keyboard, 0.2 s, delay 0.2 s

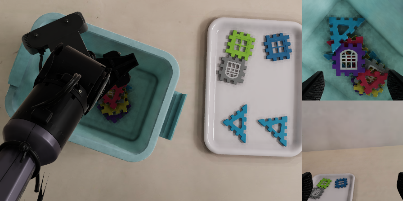R 381 504 -90, -7 12 99, 99 12 6, 100. L -61 648 62, -3 100 8, 91 -1 43, 75. Camera 729, 7 100 5, 100 -7 0

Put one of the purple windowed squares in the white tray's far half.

L> a4 f13 s2 e1 x9
